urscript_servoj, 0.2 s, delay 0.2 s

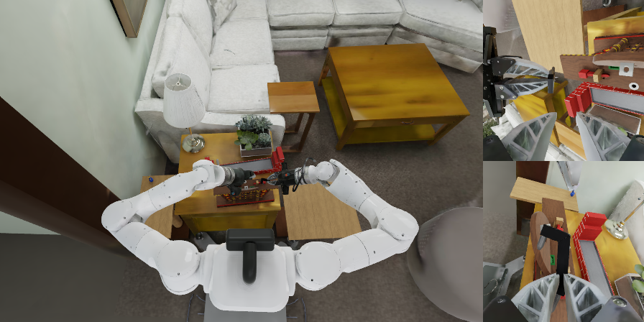R joints -2 -19 -16 -102 42 -8 44, 418 -117 293, 18 76 -62, 96 0 28, 10. L joints 22 -32 -20 -124 28 -20 -50, 411 -24 357, 33 -61 -72, 11 78 -62, 20. Camera -98 8 1389, 50 1 -87, 0 -100 -1
servoj([-0.0414, -0.3246, -0.2804, -1.7753, 0.7322, -0.1390, 0.7655]) # right
rq_move(231) # right
servoj([0.3882, -0.5549, -0.3487, -2.1626, 0.4818, -0.3445, -0.8730]) # left
rq_move(207) # left

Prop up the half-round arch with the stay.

servoj([-0.0445, -0.3433, -0.2722, -1.7979, 0.7737, -0.1055, 0.7279]) # right
rq_move(255) # right
servoj([0.3773, -0.5647, -0.3467, -2.1663, 0.5176, -0.3822, -0.8648]) # left
rq_move(206) # left
